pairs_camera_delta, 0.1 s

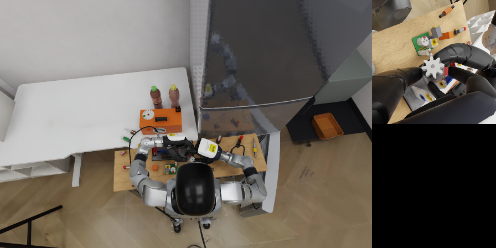R 20 169 1025, -74 40 54, -66 -57 -48, 41, tips -19 96 190, -20 150 198, -18 101 111, -38 101 107, -57 105 101. L 18 168 1026, 64 77 0, 77 -63 12, 30, tips 10 97 191, 12 143 195, 12 102 112, 31 108 109, 50 113 101. Camera 1120, -1 -46 -89

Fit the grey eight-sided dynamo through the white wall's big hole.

R: position x=+4 y=-1 z=-1 rotation rx=-0.1 ry=+0.0 rz=+0.1 grip=+9 thumb thumb_x=+0 thumb_y=+1 thumb_z=+0 | L: rotation rx=+0.0 ry=+0.1 rz=-0.1 grip=-30
